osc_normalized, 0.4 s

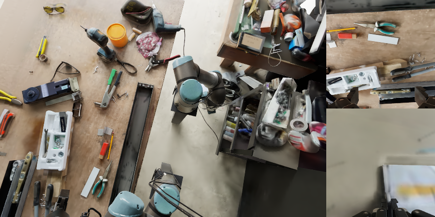R -244 -535 28, 25 7 -97, 29 -96 0, 9. L 377 328 1266, 45 3 -89, -2 100 2, 88. Camera 76 28 1942, 5 -19 -98, -97 -24 0

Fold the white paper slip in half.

[0.027, -0.108, 0.339, 0.000, 0.000, 0.000, 0.99, 0.000, 0.000, 0.000, 0.000, 0.000, 0.000, -1.00]
